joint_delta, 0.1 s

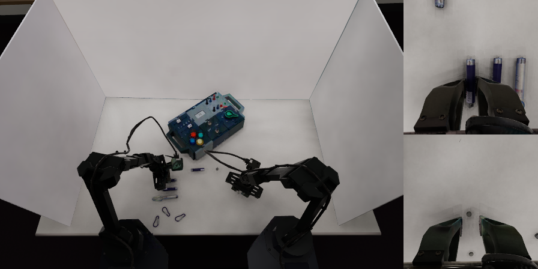R joints 31 9 56 8 18 53, 209 -146 30, 6 11 -99, 50 86 12, 22. L joints -13 18 44 -31 29 96, 273 167 19, -4 -26 -97, -99 -8 6, 11. Camera -127 5 1078, 51 0 -86, -3 -100 -2

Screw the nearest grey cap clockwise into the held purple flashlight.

R500500500500500500499 L492516499487485517489
